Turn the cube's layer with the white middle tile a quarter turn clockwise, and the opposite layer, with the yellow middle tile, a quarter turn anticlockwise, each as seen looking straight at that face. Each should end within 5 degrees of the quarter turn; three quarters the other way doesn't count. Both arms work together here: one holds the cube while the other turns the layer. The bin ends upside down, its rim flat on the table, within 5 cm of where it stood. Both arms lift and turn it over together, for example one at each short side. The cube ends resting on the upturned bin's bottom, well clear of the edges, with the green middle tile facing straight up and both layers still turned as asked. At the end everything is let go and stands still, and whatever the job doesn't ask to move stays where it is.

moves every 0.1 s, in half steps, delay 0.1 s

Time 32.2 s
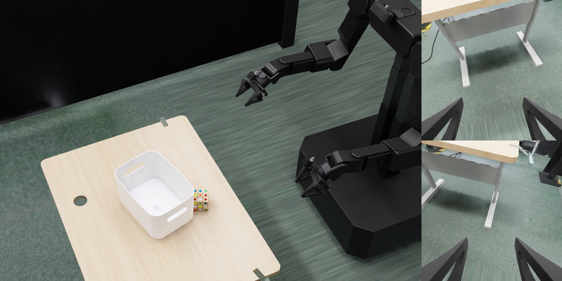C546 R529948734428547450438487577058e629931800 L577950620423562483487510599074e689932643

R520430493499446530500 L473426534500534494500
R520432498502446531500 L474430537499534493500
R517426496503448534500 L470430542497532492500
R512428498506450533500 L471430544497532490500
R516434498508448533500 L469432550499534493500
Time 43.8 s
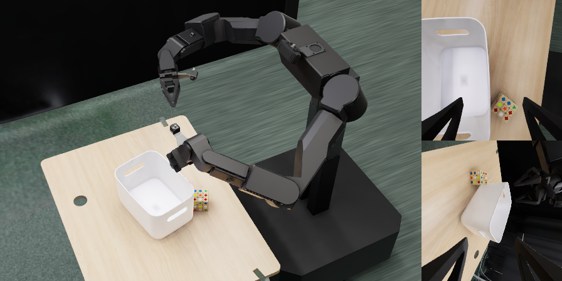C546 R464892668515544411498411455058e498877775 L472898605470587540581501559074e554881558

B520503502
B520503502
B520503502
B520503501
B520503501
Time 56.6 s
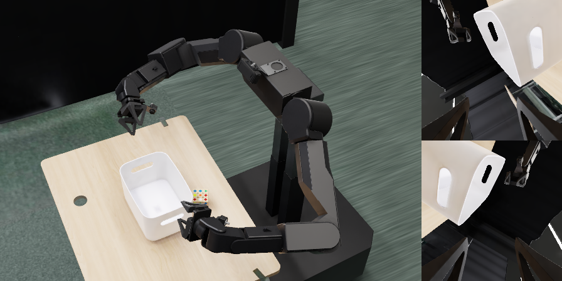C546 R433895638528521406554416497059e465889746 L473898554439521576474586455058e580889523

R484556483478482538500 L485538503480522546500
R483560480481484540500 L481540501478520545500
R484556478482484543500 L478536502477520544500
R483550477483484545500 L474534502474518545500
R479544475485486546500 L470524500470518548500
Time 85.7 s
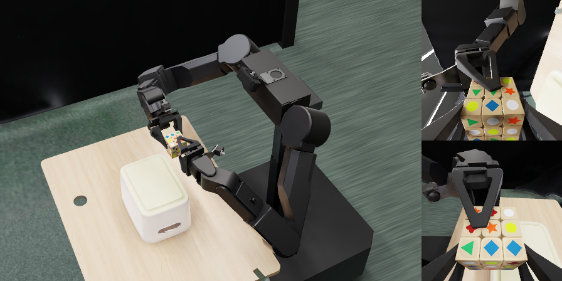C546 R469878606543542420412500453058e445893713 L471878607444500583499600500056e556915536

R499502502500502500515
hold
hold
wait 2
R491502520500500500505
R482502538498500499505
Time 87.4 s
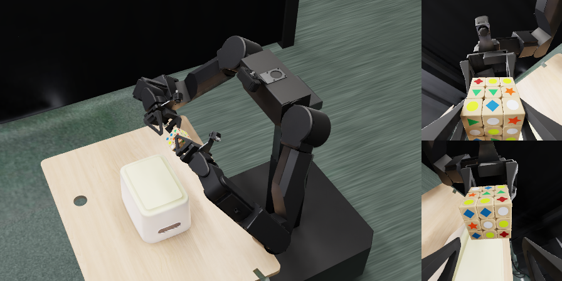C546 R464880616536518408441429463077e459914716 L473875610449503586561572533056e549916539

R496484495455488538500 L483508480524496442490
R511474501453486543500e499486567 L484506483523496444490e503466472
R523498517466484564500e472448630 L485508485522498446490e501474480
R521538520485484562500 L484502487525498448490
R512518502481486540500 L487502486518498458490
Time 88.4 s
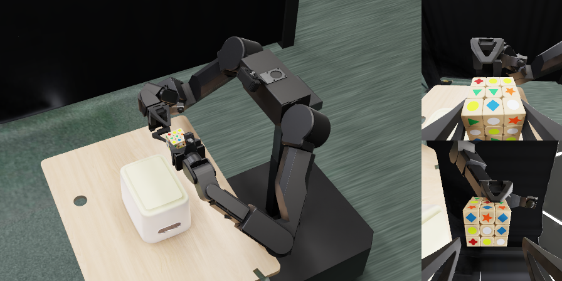C546 R464876616548499412501400501077e464918717 L470875609454508589589500546056e550906531

R495512502 L495498488
R495512502 L495498488
R495508502 L496498491
R495506502 L497498496
R496504500
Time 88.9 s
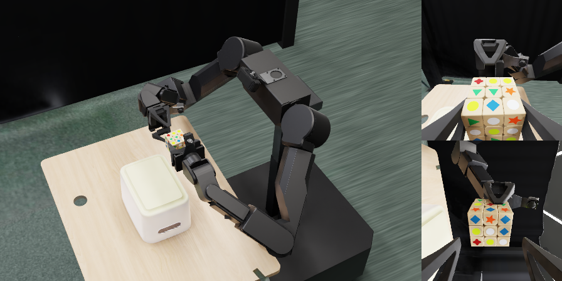C546 R464877616548500412501400501077e464918718 L469874607453508588588501547056e550905530

R496504500
R496504500
R496504498
R498504499
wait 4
R511500488
R525498475
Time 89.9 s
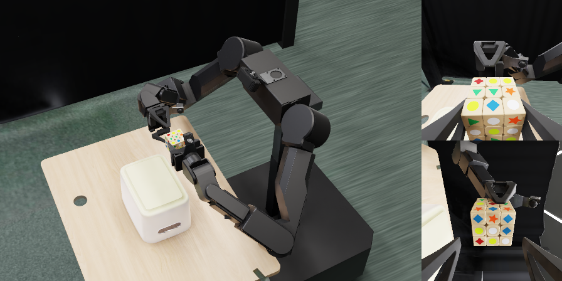C546 R463878616547500412500400500077e464918718 L469874607453508588588501547056e550905530

R530494473
R534486475496496503500
R526486484496496503500
R525482495495494506500
R522480496495494506465
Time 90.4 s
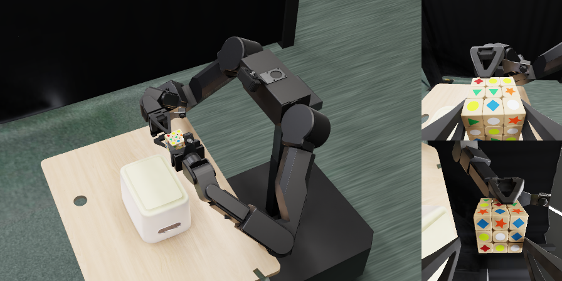C546 R464880611545501411497400497077e464919715 L469875607453509588588501547056e550905530

R522480496495496506465
R522482496495496504478 L500496500
R524484497495494504487 L502496501
R522486496495494504487
R520486497494494503487
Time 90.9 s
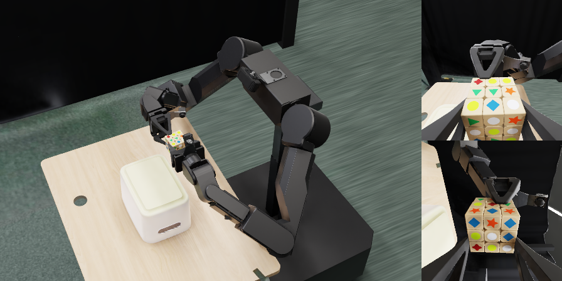C546 R464879611545502410498400497056e464919714 L469876607454510588589500546056e550905529

R520488497501496489490
R520492497510496476490
R520488497519496460490
R518488496524494445490
R513488493524494441490 L496502500
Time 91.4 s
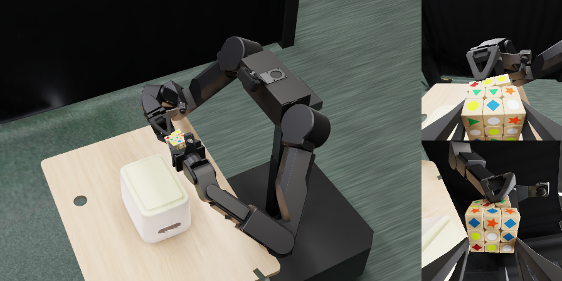C546 R465879612544503410475405484056e464921711 L470875608455509589589501545056e550905529

R509488491524496436490e520532418 L494504499
R506486489523496435490e480480521 L493504496
R502500492531494433490 L487512495
R500518496539494439490 L485530499497496492490
R499514497539498444490 L487530500499496493490
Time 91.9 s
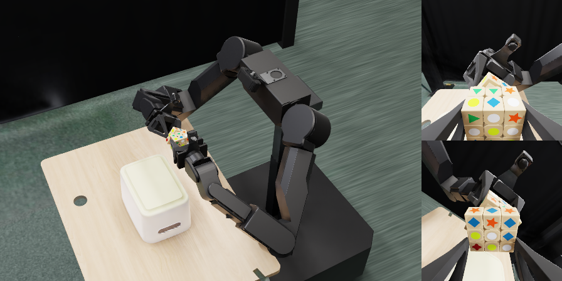C546 R467876611546498411427442464056e462920709 L471870607454506589589504546056e550904529

R499514497537498443490 L487530500499498493490
R499512497536498444490 L488530501499498493490
R499508497529500459490 L490528502499498493490
R500506500521500473490 L493526505499498493490
R501502503512500486490 L494526506498500495490
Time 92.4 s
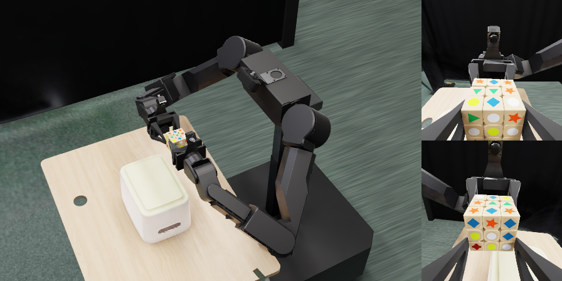C546 R468877610548499412412496452056e457909720 L470871606453506588588503547056e550904529

L496526507
L496524507
L496524507498500495490
L498520508
L498520508
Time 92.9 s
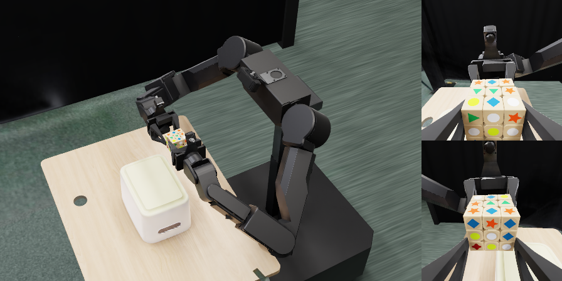C546 R467878610548500412412501452056e456908721 L470872606453507588588504547056e550904529

L498520508
R501498503 L498520508
R501498503 L498520508
R501498503 L498520508
R501496503 L498520508
R501496503 L498520508
R501496503 L498520508
R501496503 L498520508
R501496503500500504521 L498520508
R501496503500500504521 L498520508
R501496503499500502516 L501518507
R494500503 L502508501
R495502502 L499504497
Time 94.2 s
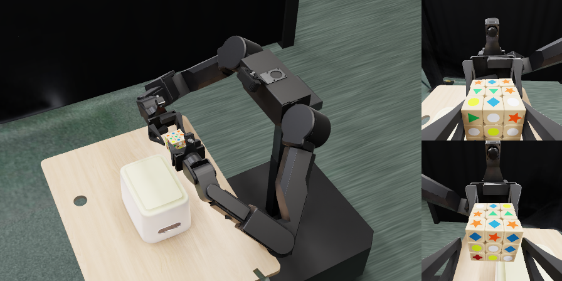C546 R468877610548500412412500452075e456907721 L470874607453508588588501547056e550905530

R493502501
R495502502
R495504502
R495504502
R495504502
R495504502
R496504500
R498504499
hold
R484498526500500500507
R470494552500500500507
R446496576502506501500 L489514494502500501490
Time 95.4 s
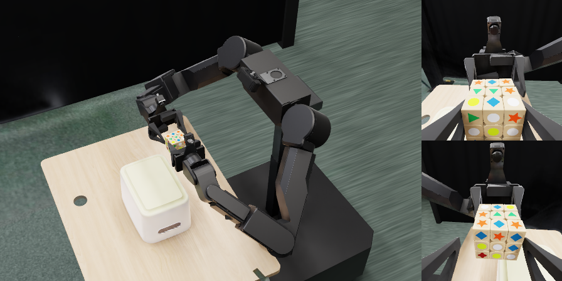C546 R468876614550500413413500450079e456905723 L470874607453508588588501547056e550905530

R436496582503506499500 L479526489504500502490
R437500580504506497500 L456544477507498499490
R437504575505508496500 L443554472509498500490
R450506555505506496500 L432560466512498499490
R461508536504506497500 L433562464513498498490
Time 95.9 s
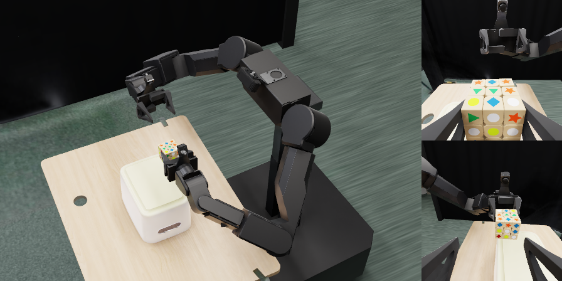C546 R457872634549500413413498451081e458895739 L462884603454505589589504546056e548908533

R477508513 L435566468509496496490
R485506503 L442568469504496497490
R490508502 L460548477505496498490
R491508500 L474528484505496498490
R491508500 L492514494
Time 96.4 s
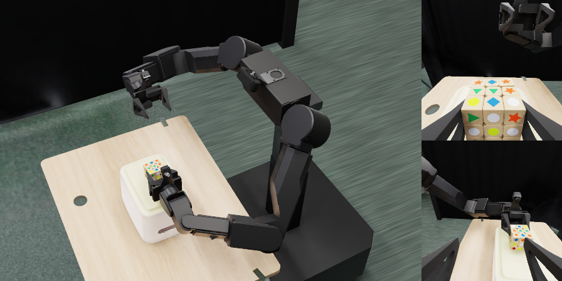C546 R455873637548501413413499452081e459893743 L451899597454503589589501546056e542912538

R491508500 L494510499
R493508501 L496502500
R496506500 L496500500
hold
hold
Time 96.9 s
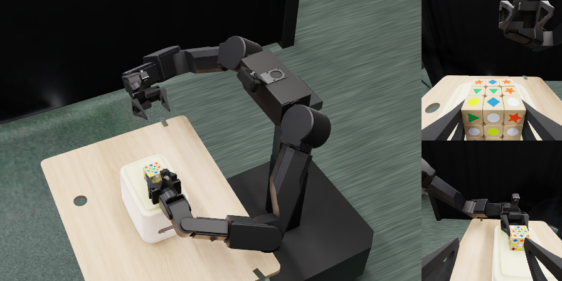C546 R454873637547501412412500453081e460893743 L450901596454502589589501546056e542913539

hold
hold
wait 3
L501498503500500500527
L502498501500500500527
L502498501500500500520
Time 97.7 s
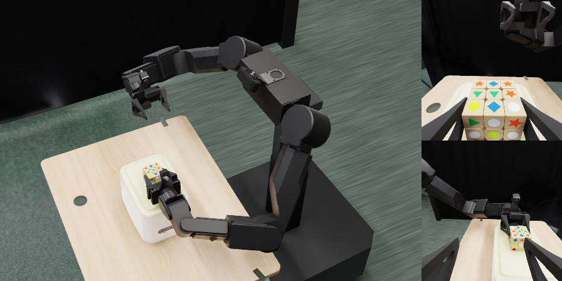C546 R453873637547501412412500453081e460893743 L450901596453502588588500547069e542914539

hold
hold
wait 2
L511498488
L519498472
L531498442
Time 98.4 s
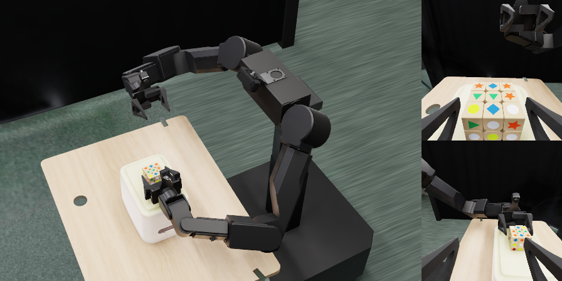C546 R453873637547501412412500453081e460893743 L450900596454501589589500546080e543913539

L538494420
L537488413
L531476415
L521478430
L512478443
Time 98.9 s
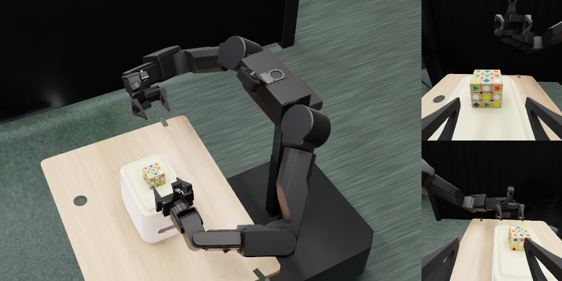C546 R453873637547501412412500453081e460893743 L460897580454500589589500546080e552907531

L503486468
L498496483
L495500493
L495500493
L495498493
L495498493
L497498494
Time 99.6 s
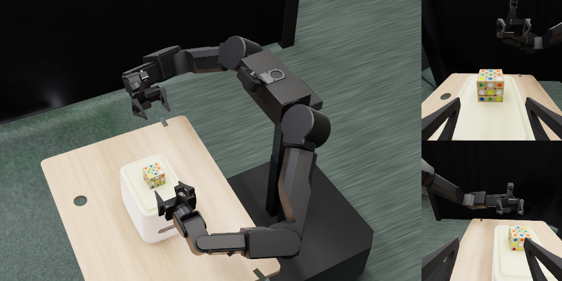C546 R453873637547501412412500453081e460893743 L462894575453501588588501547080e555904528

L498500495
L500502496
hold
hold
hold
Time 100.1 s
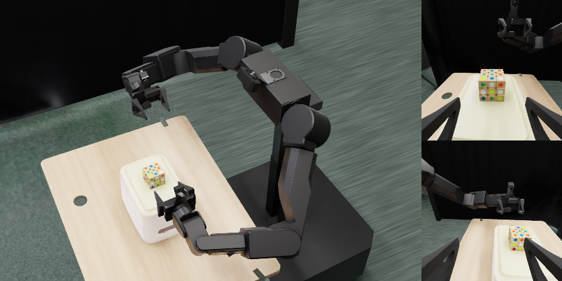C546 R453873637547501412412500453081e460893743 L462894574453501588588501547080e555903527

hold
hold
hold
hold
hold
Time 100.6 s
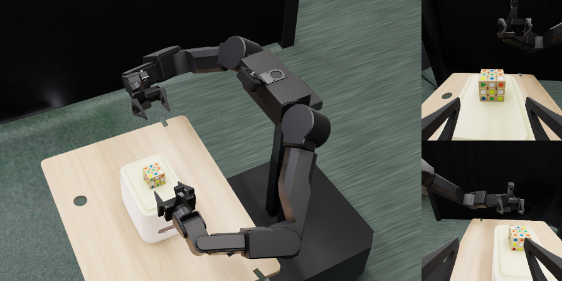C546 R453873637547501412412500453081e460893743 L462894574453501588588501547080e555903527

hold
hold
hold
hold
hold
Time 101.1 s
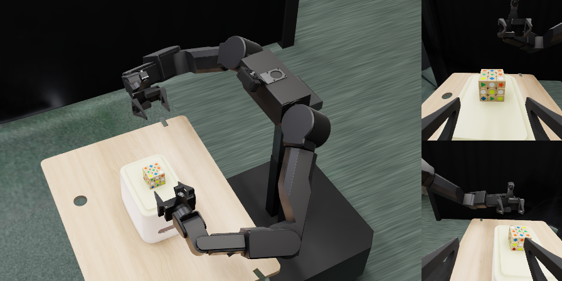C546 R453873637547501412412500453081e460893743 L462894574453501588588501547080e555903527

done
